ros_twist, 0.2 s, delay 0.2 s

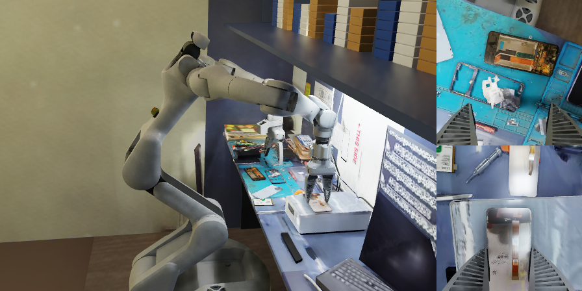R 449 -271 108, 0 0 -100, 100 -2 0, 67. L 400 234 80, 0 0 -100, -34 94 0, 119. Base. Camera -119 -1677 867, 12 93 -34, 99 -12 0

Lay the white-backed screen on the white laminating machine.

right_twist: {linear: {x: -0.003, y: 0.002, z: -0.004}, angular: {x: 0.00, y: 0.00, z: 0.00}}
right_gripper: {position: 0.053}
left_twist: {linear: {x: 0.000, y: 0.000, z: 0.000}, angular: {x: 0.00, y: 0.00, z: 0.00}}
left_gripper: {position: 0.119}
cmd_vel: {linear: {x: 0.000, y: 0.000}, angular: {z: 0.00}}
